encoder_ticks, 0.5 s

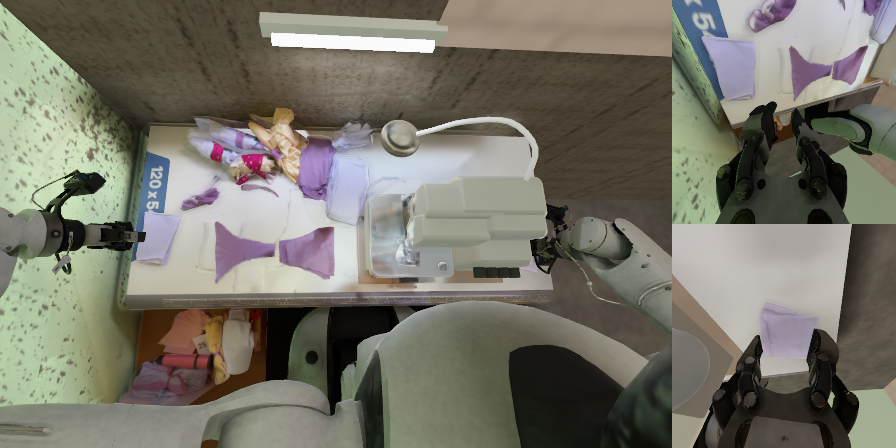R joints -110 -25 89 -105 -18 32 62, 237 -433 10, 2 0 -100, -30 -95 0, 67. L joints -61 -19 104 -66 -42 -47 -51, 301 576 194, 13 -40 -91, -7 -92 39, 19. Camera 158 198 864, 22 -8 -97, -6 -100 7
794,1765,3061,849,1838,2413,2755,67,1356,1831,3232,1293,1572,1517,1472,19

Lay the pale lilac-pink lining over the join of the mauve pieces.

784,1770,3068,845,1843,2414,2763,50,1356,1831,3232,1293,1572,1517,1472,20
